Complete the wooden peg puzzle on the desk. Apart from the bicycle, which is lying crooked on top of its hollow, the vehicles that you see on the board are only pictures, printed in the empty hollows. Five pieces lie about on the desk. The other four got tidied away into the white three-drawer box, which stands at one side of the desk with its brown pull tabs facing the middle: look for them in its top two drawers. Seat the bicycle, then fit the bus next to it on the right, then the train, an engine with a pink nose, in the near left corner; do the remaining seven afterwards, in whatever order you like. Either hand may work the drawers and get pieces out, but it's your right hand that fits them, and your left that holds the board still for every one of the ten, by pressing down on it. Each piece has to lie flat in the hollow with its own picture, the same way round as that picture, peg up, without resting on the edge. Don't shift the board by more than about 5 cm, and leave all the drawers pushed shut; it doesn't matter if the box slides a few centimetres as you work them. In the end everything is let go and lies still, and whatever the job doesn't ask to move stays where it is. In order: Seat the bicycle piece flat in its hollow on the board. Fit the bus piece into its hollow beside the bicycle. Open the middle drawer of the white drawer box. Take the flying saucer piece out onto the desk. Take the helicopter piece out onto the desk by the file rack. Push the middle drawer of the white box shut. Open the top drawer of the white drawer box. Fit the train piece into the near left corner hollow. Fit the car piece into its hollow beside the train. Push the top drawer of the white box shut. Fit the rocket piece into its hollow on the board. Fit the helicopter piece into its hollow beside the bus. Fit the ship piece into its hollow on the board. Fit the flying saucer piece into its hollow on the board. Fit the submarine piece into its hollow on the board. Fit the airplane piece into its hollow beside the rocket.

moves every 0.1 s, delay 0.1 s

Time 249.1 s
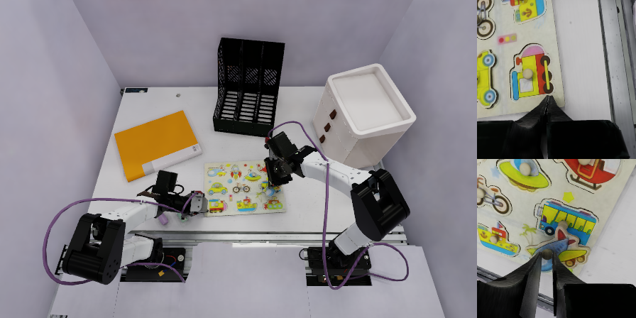C560 R520728352469591527593524527012 L468737330585553503495513401000

R449483534507527505490 L492510497497497506500
R450484533506526505490 L492510497497497506500
R451485531506526504490 L492510497497498506500
R453486528505526504490 L492510497498498506500
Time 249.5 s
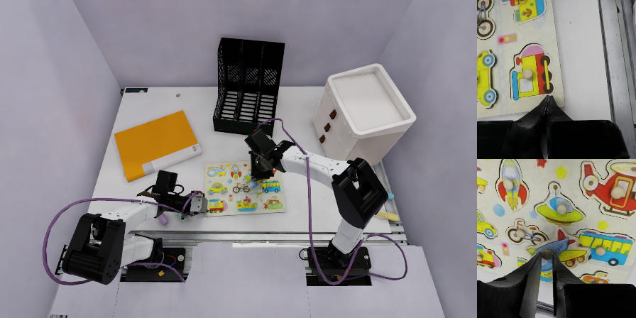C560 R505726359475590535597524509012 L468737330585553503495513401000

R456487527504526503490 L492510497497498506500
R456487525504526503490 L492510497497497506500
R457487525504526502490 L492510497497497506500
R459488523504526502490 L492510497497497506500
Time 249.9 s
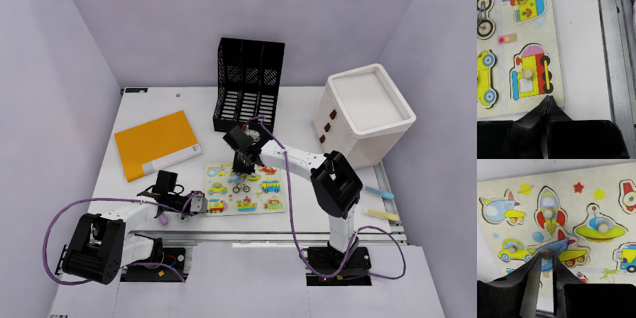C560 R491726366481590540597524490012 L468737330585553503495513401000

R459490522503526501490 L492510497497498506500
R463492520503525501490 L492510497497498506500
R468493519503523501490 L492510497497498506500
R479494513502519500490 L492510497497497506500
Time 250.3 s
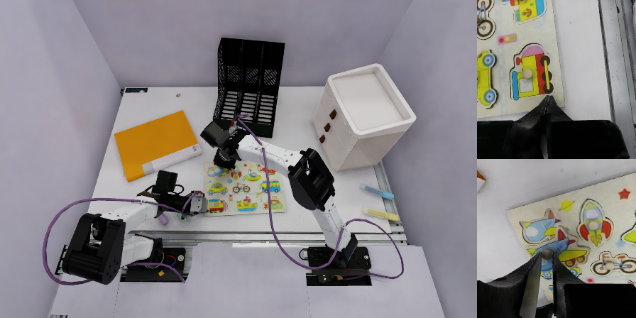C560 R476725372489589544593525472012 L468737330585553503495513401000

R489499509502515500490 L492510497497497506500
R495503508503512500490 L492510497497497506500
R497506507503509500490 L492510497497498506500
R494505508504507500490 L492510497497498506500
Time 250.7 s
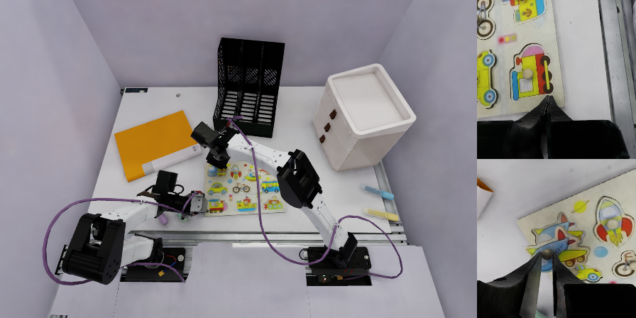C560 R473727374494590543589524462012 L468737330585553503495513401000

R492503508505506501490 L492510497497498506500
R491499508505505502490 L492510497497497506500
R491497508506504502490 L492510497497497506500
R492497508506504503490 L492510497497498506500
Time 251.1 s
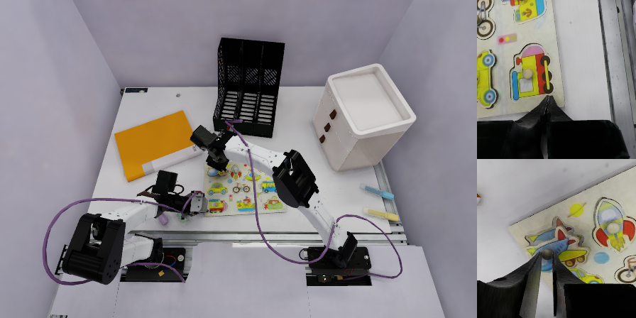C560 R473732374498591542589521459012 L468737330585553503495513401000

R492499509506504503490 L492510497497498506500
R492498509506504503490 L492510497497498506500
R493498508506503502490 L492510497497497506500
R495499507505503502490 L492510497497497506500
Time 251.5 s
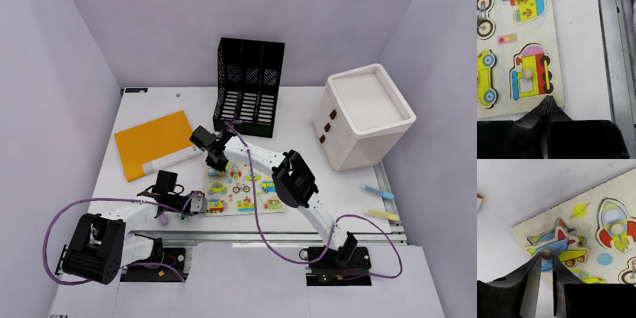C560 R472732374497590543588523458012 L468737330585553503495513401000

R495498506505503502490 L492510497497497506500
R495498506505503501490 L492510497497498506500
R496499505504503501490 L492510497498498506500
R496499505504502501490 L492510497497498506500
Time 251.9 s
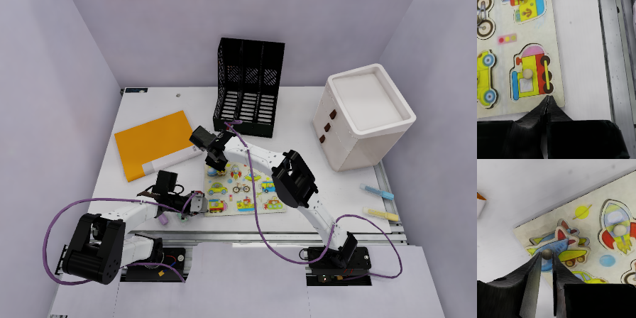C560 R471732375497589545588524458012 L468737330585553503495513401000

R497499504503502501490 L492510497497497506500
R499499504 L492510497497497506500
L492510497497497506500
L492510497497498506500
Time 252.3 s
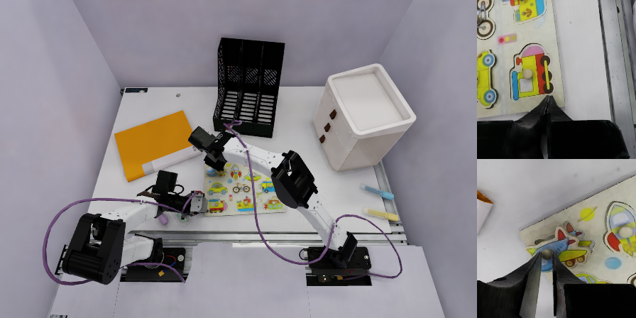C560 R470732376497588547587526457012 L468737330585553503495513401000

L492510497498498506500
L492510497497498506500
R501504498 L492510497497497506500
R501507497 L492510497497497506500
R502509497 L492510497497497506500
R501507497 L492510497497498506500
